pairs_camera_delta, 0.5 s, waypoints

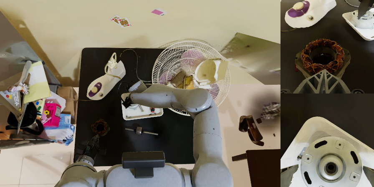R -43 36 1354, -17 15 97, 77 -59 22, 82. L -223 225 1259, 17 -59 79, 98 20 -6, 0. Camera 1334, 1 -33 -94

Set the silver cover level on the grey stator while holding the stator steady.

R: position x=-2 y=+2 z=+14 rotation rx=+0.2 ry=+0.1 rz=-0.1 grip=+1 | L: position x=+2 y=-3 z=+12 rotation rx=-0.2 ry=+0.0 rz=+0.0
